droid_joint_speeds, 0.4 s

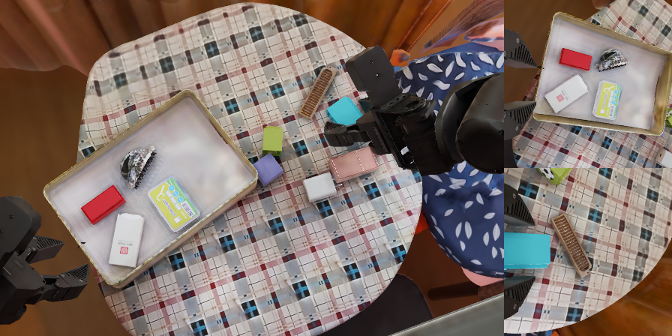R joints -26 -51 67 -96 -78 24 -32, 413 -212 31, 45 13 -89, 26 -97 -1, 64. L joints -47 81 -80 -121 47 41 -16, 320 269 136, 17 -30 -94, -87 -50 0, 44. Camera 155 52 970, 24 -8 -97, -34 -94 0

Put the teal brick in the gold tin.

[0.00, 0.00, 0.00, 0.00, 0.00, 0.00, 0.00, 0.43, 0.00, 0.00, 0.00, 0.00, 0.00, 0.00, 0.00, 0.59]
